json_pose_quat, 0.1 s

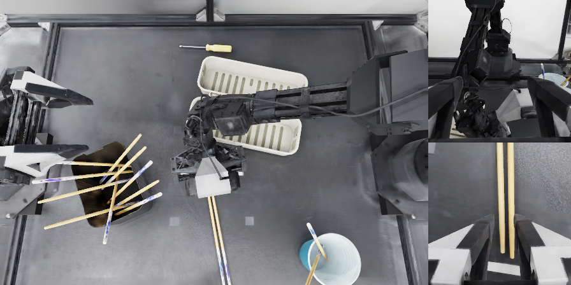R -40 0 27, -52 -9 -85, -18 98 1, 16. L 7 168 334, 2 -100 4, -100 -2 2, 57. Camera -123 -4 691, 28 0 -96, 0 -100 0
{"right": {"position": [-0.040, 0.000, 0.027], "rotation": [0.273, 0.090, -0.958, 0.020], "gripper": 0.016}, "left": {"position": [0.007, 0.168, 0.334], "rotation": [0.511, 0.500, -0.479, 0.508], "gripper": 0.057}}

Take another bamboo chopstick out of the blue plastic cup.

{"right": {"position": [-0.045, -0.003, 0.046], "rotation": [0.266, 0.104, -0.958, 0.016], "gripper": 0.017}, "left": {"position": [0.007, 0.167, 0.334], "rotation": [0.512, 0.500, -0.479, 0.509]}}
